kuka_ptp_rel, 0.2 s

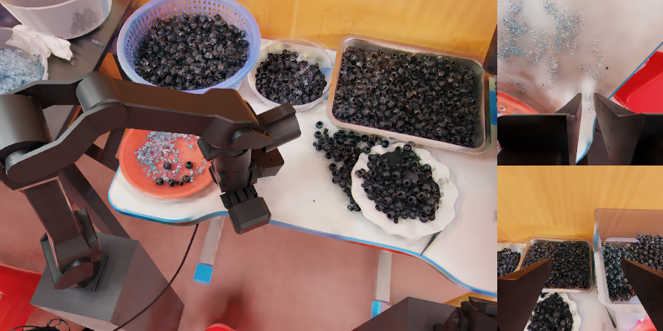R joints 0 68 75 -44 1 -1, 349 -309 298, 79 -2 -61, -1 -100 2, 86. L joints -50 100 58 -49 0 5, 181 89 14, -1 2 -100, -82 -57 0, 14. Camera -123 -3 712, 47 10 -88, 21 -98 0

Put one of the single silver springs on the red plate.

L: PTP_REL {A1 -0.11, A2 0.26, A3 -0.32, A4 0.59, A5 0.13, A6 -0.10}
L: GRIP(0.0)
